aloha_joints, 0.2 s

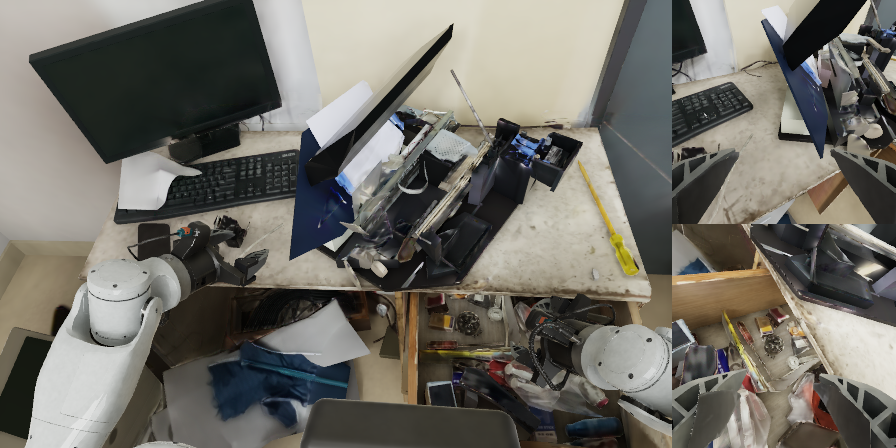R joints -62 -5 28 -132 42 29 -1, 356 -180 68, 54 38 -75, 80 -50 32, 61. L joints 110 -38 -111 -117 -43 43 -24, 449 303 165, 74 -38 -55, -45 -89 1, 78. Camera -2 -9 863, 57 18 -80, 11 -98 -14
[1.912, -0.658, -1.945, -2.035, -0.752, 0.753, -0.423, 0.99, -1.077, -0.094, 0.488, -2.309, 0.740, 0.510, -0.018, 0.77]

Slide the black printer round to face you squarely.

[1.881, -0.695, -1.838, -2.183, -0.779, 0.804, -0.287, 1.00, -1.045, -0.048, 0.509, -2.246, 0.540, 0.384, 0.019, 0.84]
